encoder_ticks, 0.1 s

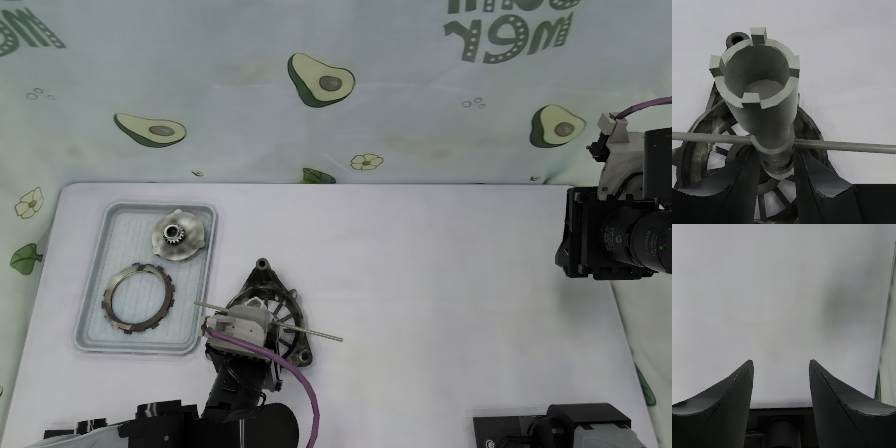R joints 0 63 65 -65 2 1, 223 -313 197, 46 -3 -89, -2 -100 2, 38. L joints -83 68 23 -3 -61 -47, 166 89 92, 91 -21 -36, -21 -98 5, 22. Camera 52 -5 728, 38 -1 -92, -3 -100 0
2050,2765,2790,1311,2067,2055,38,1107,2823,2315,2013,1353,1518,22

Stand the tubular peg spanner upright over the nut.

2050,2776,2764,1311,2051,2049,38,1101,2837,2277,2022,1289,1470,5
